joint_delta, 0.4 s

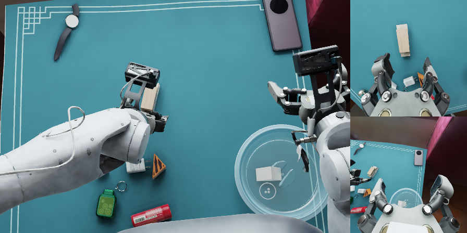R joints -88 -79 93 -127 -78 -4 64, 461 -251 284, 82 10 -56, 14 -99 3, 121. L joints 23 -68 9 -78 2 37 -29, 463 52 72, 41 -17 -90, -34 -94 2, 79. Camera 185 6 1092, 25 -2 -97, -7 -100 0

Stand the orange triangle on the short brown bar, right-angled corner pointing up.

L421486585449541462380501
